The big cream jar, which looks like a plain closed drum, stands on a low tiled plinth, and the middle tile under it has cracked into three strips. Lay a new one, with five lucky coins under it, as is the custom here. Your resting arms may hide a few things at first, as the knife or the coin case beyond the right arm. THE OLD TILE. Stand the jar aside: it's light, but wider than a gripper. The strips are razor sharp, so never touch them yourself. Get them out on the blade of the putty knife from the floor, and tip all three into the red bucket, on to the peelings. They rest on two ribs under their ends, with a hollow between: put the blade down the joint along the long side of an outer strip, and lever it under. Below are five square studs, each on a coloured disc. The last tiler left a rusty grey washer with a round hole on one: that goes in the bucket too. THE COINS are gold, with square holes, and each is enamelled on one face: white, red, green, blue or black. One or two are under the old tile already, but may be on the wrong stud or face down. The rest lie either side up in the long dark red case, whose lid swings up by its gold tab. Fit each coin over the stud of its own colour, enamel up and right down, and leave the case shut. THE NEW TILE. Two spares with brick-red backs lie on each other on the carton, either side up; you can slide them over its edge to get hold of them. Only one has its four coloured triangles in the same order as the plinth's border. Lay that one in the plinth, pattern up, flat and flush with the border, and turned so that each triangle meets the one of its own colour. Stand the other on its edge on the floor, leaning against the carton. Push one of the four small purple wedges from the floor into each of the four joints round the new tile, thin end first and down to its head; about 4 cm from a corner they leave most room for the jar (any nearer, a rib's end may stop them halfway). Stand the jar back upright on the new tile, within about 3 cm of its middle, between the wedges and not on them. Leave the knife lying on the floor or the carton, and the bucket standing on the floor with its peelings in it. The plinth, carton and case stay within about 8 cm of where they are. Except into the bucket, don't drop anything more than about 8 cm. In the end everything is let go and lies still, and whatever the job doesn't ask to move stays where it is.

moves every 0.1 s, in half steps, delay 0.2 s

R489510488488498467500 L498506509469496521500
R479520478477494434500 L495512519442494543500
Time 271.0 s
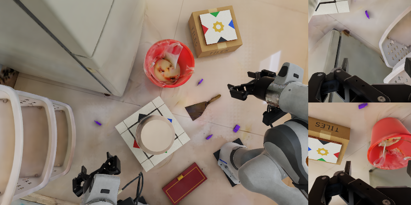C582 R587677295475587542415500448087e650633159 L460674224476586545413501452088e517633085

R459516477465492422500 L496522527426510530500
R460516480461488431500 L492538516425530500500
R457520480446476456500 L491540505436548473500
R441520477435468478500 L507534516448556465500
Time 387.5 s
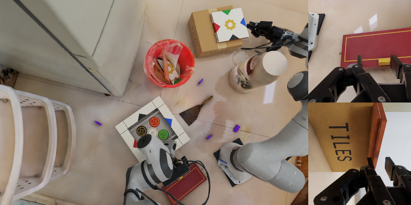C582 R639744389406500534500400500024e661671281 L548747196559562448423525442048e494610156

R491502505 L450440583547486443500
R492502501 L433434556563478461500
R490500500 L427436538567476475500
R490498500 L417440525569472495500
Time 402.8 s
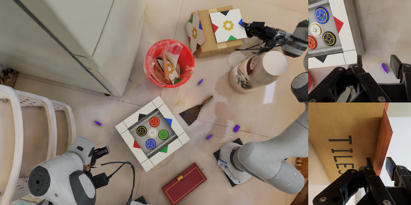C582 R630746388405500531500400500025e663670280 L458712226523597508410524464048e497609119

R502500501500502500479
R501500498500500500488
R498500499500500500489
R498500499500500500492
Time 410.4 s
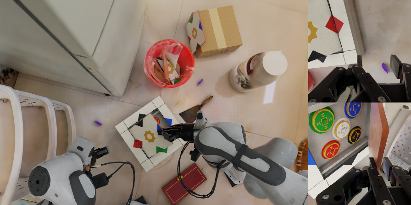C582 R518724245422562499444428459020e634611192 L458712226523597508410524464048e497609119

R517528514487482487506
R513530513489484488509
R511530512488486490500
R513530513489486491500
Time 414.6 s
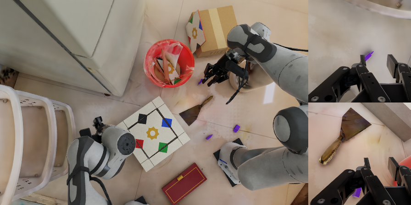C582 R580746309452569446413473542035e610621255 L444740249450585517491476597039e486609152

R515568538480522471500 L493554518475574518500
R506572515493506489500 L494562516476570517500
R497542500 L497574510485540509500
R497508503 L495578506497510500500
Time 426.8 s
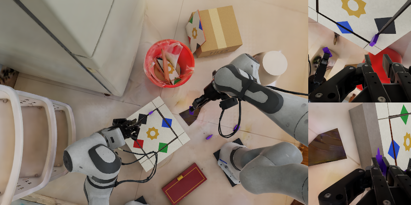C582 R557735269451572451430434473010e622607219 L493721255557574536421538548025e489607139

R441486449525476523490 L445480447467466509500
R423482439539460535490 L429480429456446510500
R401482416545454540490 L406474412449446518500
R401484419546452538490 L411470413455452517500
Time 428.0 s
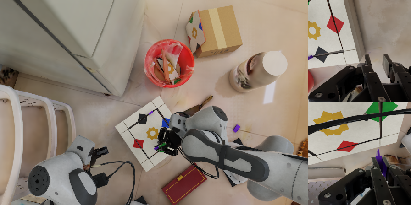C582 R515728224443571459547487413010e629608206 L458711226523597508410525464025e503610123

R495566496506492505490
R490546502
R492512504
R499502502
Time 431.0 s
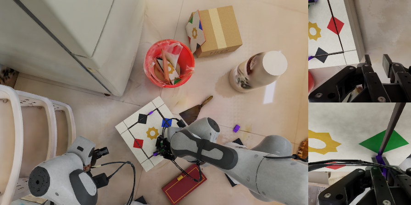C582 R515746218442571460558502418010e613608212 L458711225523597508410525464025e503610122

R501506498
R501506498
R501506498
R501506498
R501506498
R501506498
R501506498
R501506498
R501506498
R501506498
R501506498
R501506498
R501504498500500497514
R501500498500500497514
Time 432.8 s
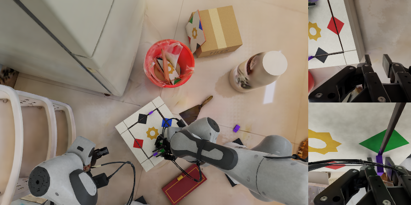C582 R514744218442572461557501418024e616608210 L458711225523597508410525464025e503610122

R523448444481482485500
R541486399464466468500
R565528398468460451504
R575534419481464448500
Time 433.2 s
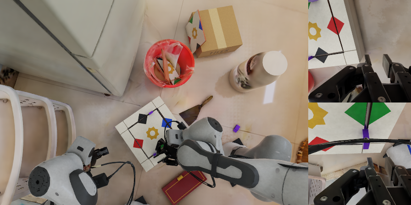C582 R518735209452571449564490424024e625607207 L458711225523597508410525464025e503610122

R604544446499468442505
R615546470514472439500
R621542507531478440500
R622540522540482442500
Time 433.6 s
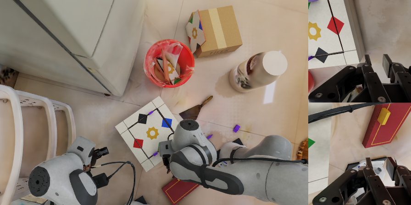C582 R537743194498576435569454444029e617607209 L458711225523597508410525464025e503610122

R620534549552484447500
R618528561556482450500
R603514582566482461500
R594506593574480467500
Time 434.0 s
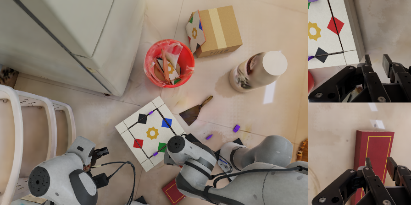C582 R566752202544584469554447435030e617608206 L458711225523597508410525464025e503610122

R568486606582478485500
R548474609585474497500
R533496595567478506500
R527528574547484505500
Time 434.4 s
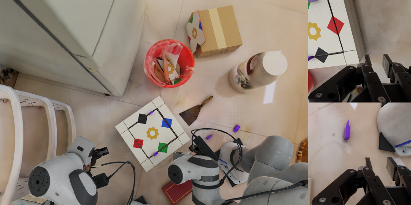C582 R581750223557578526561482423030e619608201 L458711225523597508410525464025e503610122

R517562542520494504500
R511570522
R503542505
R497510503
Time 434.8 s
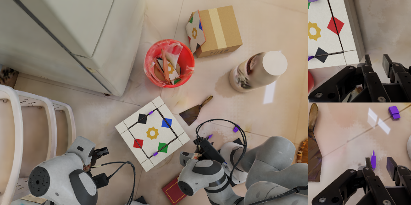C582 R586758233553572546566499425030e617608199 L458711225523597508410525464025e503610122

R493492502
R500496500
hold
hold
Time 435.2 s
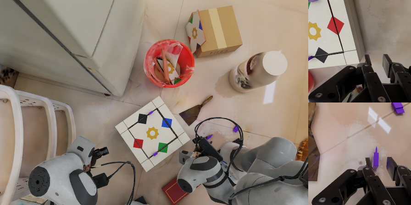C582 R586761234552572546566500425030e609608204 L458711225523597508410525464025e503610122

hold
R507516504
R515532510
R515540513500500500494
R508532512499500502494
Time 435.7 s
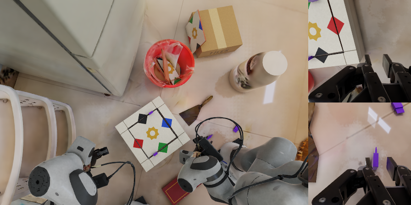C582 R587763234552572546566500425030e608609206 L458711225523597508410525464025e503610122

R504520511502498501493
R505516509
R503510505502500501487
R497504503500502500489
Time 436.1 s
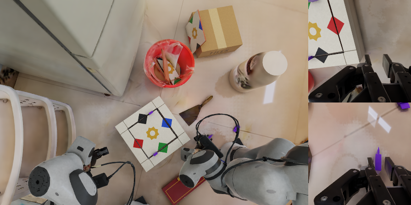C582 R590769236552572546567500426022e599610214 L458711225523597508410525464025e503610122

R496498502500500500481
R499498502500498500489
R502498501500500500489
R502498501500500500490
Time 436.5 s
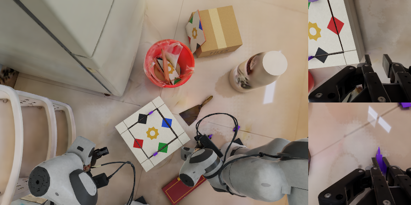C582 R590770237552572546566500425010e597611216 L458711225523597508410525464025e503610122

R500494500
R498490499
R498482499
R500478497
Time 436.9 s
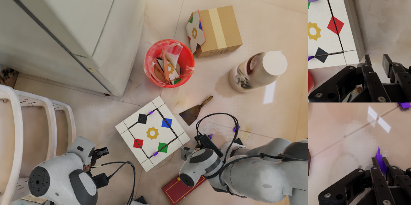C582 R590769237552572546566499425010e599611215 L458711225523597508410525464025e503610122

R500486500
R500496500
hold
hold
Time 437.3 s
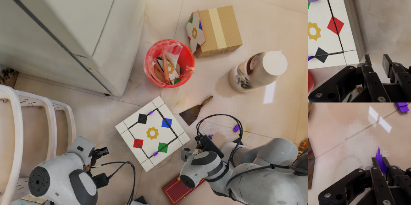C582 R589766236552572546566500425010e604609210 L458711225523597508410525464025e503610122

hold
hold
hold
hold
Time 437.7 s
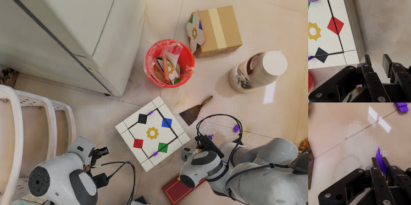C582 R589766236552572546566500425010e604609210 L458711225523597508410525464025e503610122

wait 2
R500482500
R500464500
R470434509503500500490
R445420514504502495490
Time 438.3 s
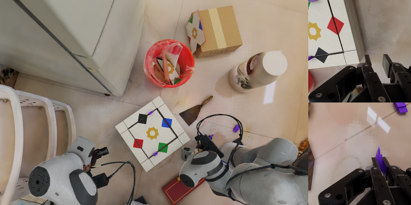C582 R589764237553572545566499425010e605609208 L458711225523597508410525464025e503610122

R414422523504506493490
R402432528504508493490
R393444523509510502490
R389448515514512511490
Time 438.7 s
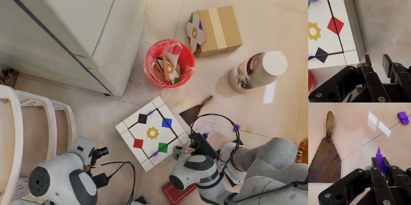C582 R576749241555569547564501423010e614608201 L458711225523597508410525464025e503610122

R384458503521514525490
R380468497526520534490
R378478490529524547490
R377480489530528555490
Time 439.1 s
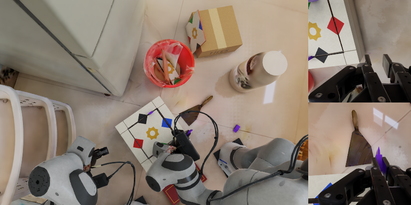C582 R551739244551571550554519418010e605609208 L458711225523597508410525464025e503610122

R385482486528528564490
R393486485525530570490
R402490487520530573490
R409488487517530574490
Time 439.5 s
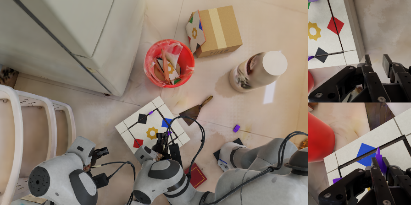C582 R525734242529577556517554417010e601610211 L458711225523597508410525464025e503610122

R415486490513530575490
R421488489509530574490
R430488494500530575490
R434486498493528577490
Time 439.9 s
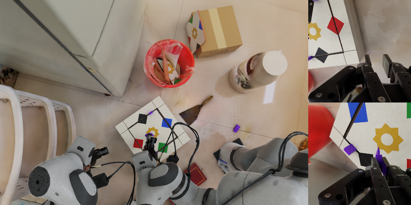C582 R505731240499579562463557427010e602610211 L458711225523597508410525464025e503610122

R442488501487524575490
R452492499488522568490
R472496500493512541490
R483530496497506523490
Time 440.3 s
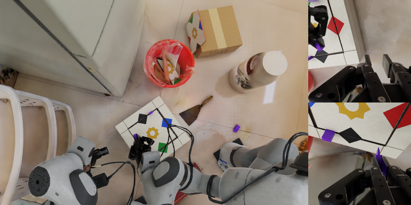C582 R491729240469573561424520438010e602610211 L458711225523597508410525464025e503610122

R485558496495506519490
R488562495497502513490
R493542496
R498508496
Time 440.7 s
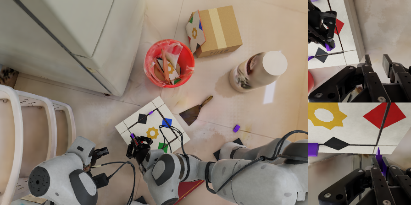C582 R487736240460569560418503442010e597611216 L458711225523597508410525464025e503610122

R499500494
hold
hold
R501498496
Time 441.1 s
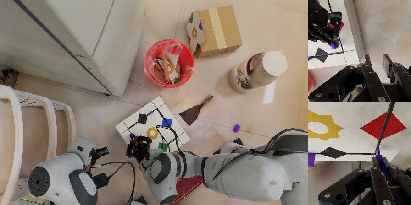C582 R487740240459568560418502442010e593613220 L458711225523597508410525464025e503610122

R501498496
hold
hold
hold
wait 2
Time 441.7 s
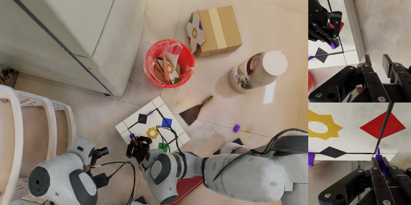C582 R487740240459568560419502442010e593613220 L458711225523597508410525464025e503610122

hold
R500504500
R500508500
R500510497
R498510499502500501490
R497508500
R497506500
R497506500
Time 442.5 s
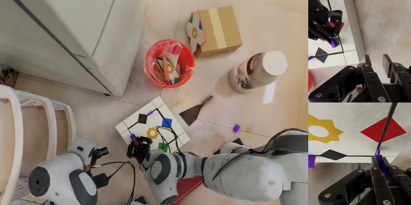C582 R487741239459568561419502442010e592613220 L458711225523597508410525464025e503610122

R497506500
R497508500
R499508502
R499506502
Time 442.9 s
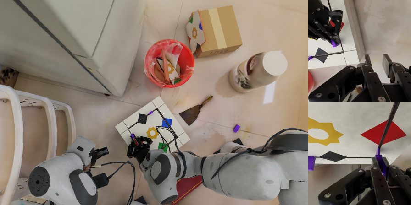C582 R487742239459568561419502442010e592613220 L458711225523597508410525464025e503610122

R499504502
hold
hold
R499510502
R499518502
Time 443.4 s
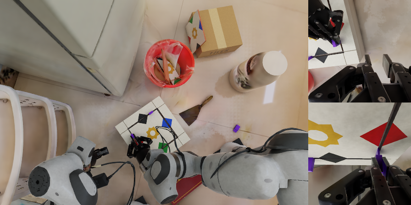C582 R487742239459568561419502442010e591614221 L458711225523597508410525464025e503610122

R499518502
R497510500
R498506499
R498508499
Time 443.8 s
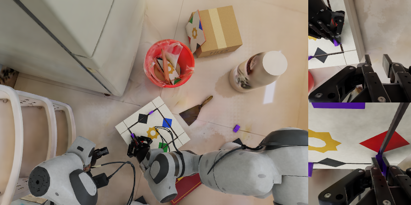C582 R487745240459568561419502442010e589615223 L458711225523597508410525464025e503610122

R498508499
R498508499
R498508499
R498508499
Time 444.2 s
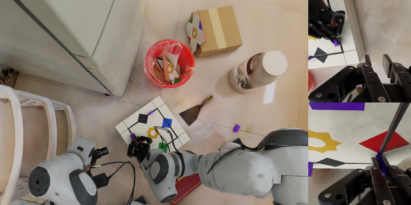C582 R487745240458567561418502442010e589615223 L458711225523597508410525464025e503610122

R498508499
R498508499
R498508499
R498508499
R500508497
R500508497
R500508497
R500508497
R500508497
R500504497498498499514
R500502497498498499514
R500494497497500500514
R499484502500500500505
R500450503
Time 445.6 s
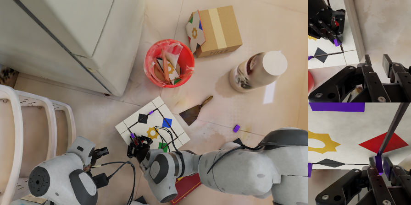C582 R487745240458568561419502442024e590614221 L458711225523597508410525464025e503610122

R505428504
R537438540495516493500
R566470577492530488500
R577500602488534483500
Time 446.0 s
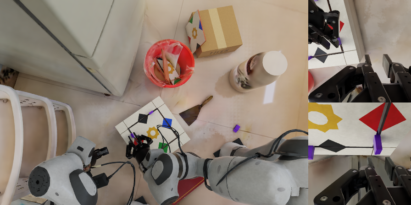C582 R489733243462568562416502446024e597611217 L458711225523597508410525464025e503610122

R574504602489534485500
R580508597488534483505
R583504594488534483505
R596502582483534483506
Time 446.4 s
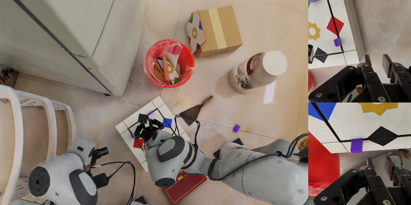C582 R506734266488576563405510470025e604609215 L458711225523597508410525464025e503610122

R607502568480534483500
R619502544477532484500
R624502529474530484500
R629500516470528486500
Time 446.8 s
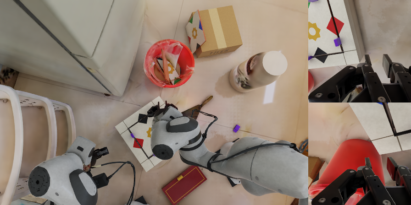C582 R526735280510584554402518491031e607608214 L458711225523597508410525464025e503610122

R629498513469528487500
R628500502469526493506
R628500499470526496506
R630498490469526503506
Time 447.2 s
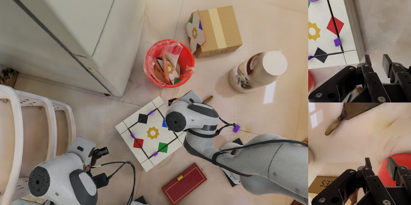C582 R557736284531591527405529510033e616608208 L458711225523597508410525464025e503610122

R626496485468524507500
R624498475467524515500
R624498470466526519500
R620500461467524527500
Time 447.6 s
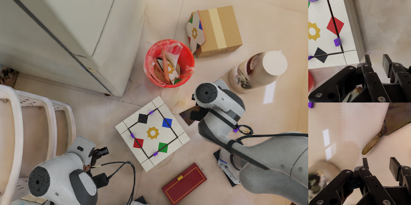C582 R585736281529596498407529522039e625608200 L458711225523597508410525464025e503610122

R619500456467524530500
R612508439468526539504
R604514433470528546500e538516464
R595534428474530544505e525508489
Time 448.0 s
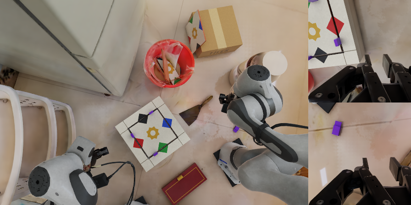C582 R611737271504595470408515536039e633610192 L458711225523597508410525464025e503610122

R591550427475528537500
R574570444479524522500
R561582460484520510500
R532586483493510502500
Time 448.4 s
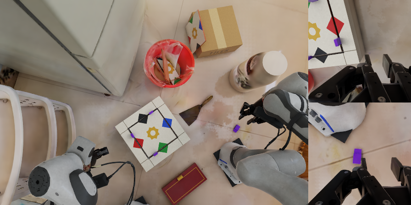C582 R627744257473586457415499553044e636611193 L458711225523597508410525464025e503610122

R509582495
R496546505
R497514503
R501492506
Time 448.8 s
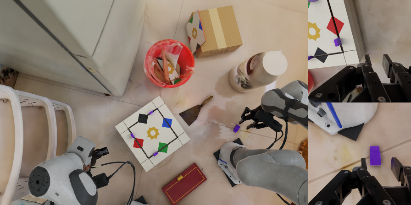C582 R633761252468583454419501558044e635608214 L458711225523597508410525464025e503610122

R502494501
hold
hold
hold
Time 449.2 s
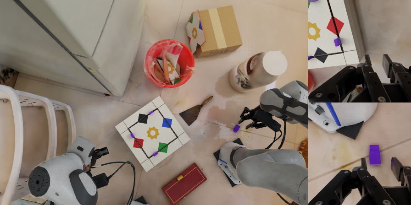C582 R633761253467583455419500558044e634608217 L458711225523597508410525464025e503610122

R494518495
R487536487
R487544484500500500493
R490536490500500500493
R494522495499502502492
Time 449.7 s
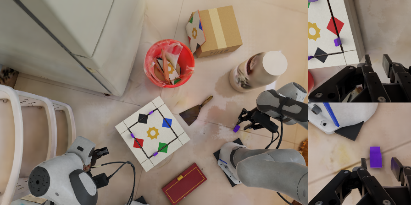C582 R632766251468583455419500558043e633609221 L458711225523597508410525464025e503610122

R494520495
R498512499500500500487
R499504502503500500489
R500500503502500501468
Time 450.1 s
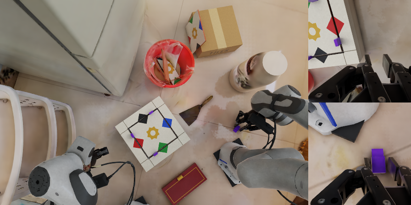C582 R630771249467582454419501559031e630610230 L458711225523597508410525464025e503610122

R500500500500500500477
R501500498500500500478
R501500498500500500478
R501496498500500500478
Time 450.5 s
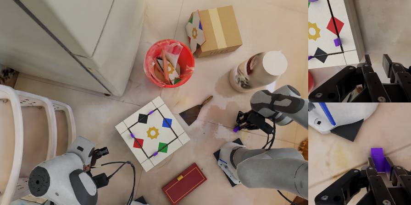C582 R630770249467583455419500559021e630610230 L458711225523597508410525464025e503610122

R500490500
R500482500
R497478500
R498486499
R500496500
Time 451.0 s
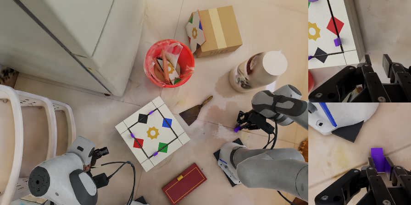C582 R630768249467583454419500559021e631609226 L458711225523597508410525464025e503610122

hold
hold
hold
hold
